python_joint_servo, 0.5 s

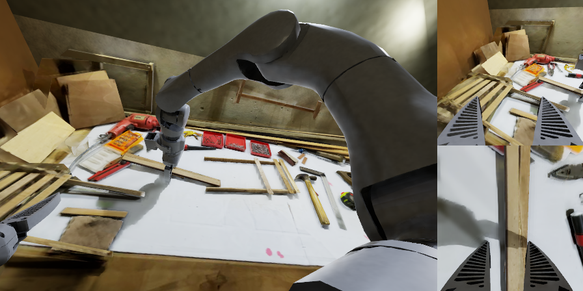R joints 59 -8 -144 -79 110 -45 2, 572 -126 23, 19 -8 -98, 84 -51 20, 74. L joints 104 21 -22 -175 -55 56 36, 381 239 208, 87 0 -50, 0 -100 0, 119. Base. Head -26 41. Camera 51 0 617, 68 -42 -61, -37 -90 21
right.servo_j([1.033, -0.142, -2.510, -1.380, 1.917, -0.792, 0.029])
right.gripper.move(0.074)
left.servo_j([1.815, 0.373, -0.391, -3.058, -0.962, 0.970, 0.631])
left.gripper.move(0.119)
base.move(0.000, 0.000, 0.000)
head.move(-0.445, 0.718)

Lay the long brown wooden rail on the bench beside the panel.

right.servo_j([1.042, -0.145, -2.510, -1.388, 1.912, -0.792, 0.030])
right.gripper.move(0.054)
base.move(0.000, 0.000, -0.001)
